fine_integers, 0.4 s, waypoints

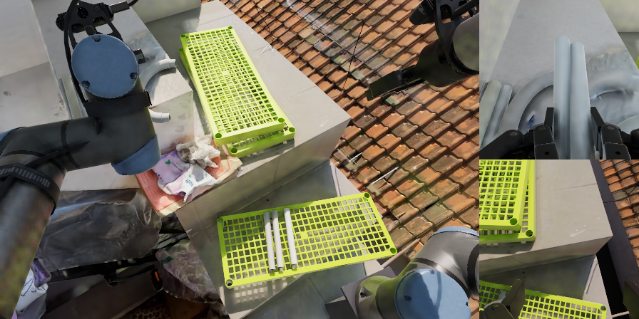R 375 -364 534, 48 1 -88, 0 -100 -1, 88. L 661 163 536, 83 13 -55, 17 -99 1, 35. Camera 98 57 911, 51 -18 -84, -35 -94 -1
37547,-36441,53448,-30323,98,-7669,8757,66111,16283,53635,-26929,-2334,-14558,3451

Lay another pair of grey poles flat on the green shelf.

37548,-36441,53451,-30323,97,-7669,8760,59216,8895,60891,-26238,-2833,-17753,4
